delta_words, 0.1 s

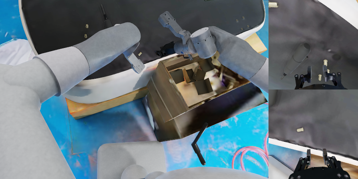R 233 631 442, -28 85 44, 73 -10 68, 28. L -3 638 431, -16 87 47, -56 31 -77, 28. Camera 1486, 16 92 35, 99 -17 0

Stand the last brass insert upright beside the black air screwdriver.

R right 33 up 10 near 7 tipaway 1 cw 3 tipleft 2 open 1 L right 15 up 1 ccw 5 tipright 8 open 1
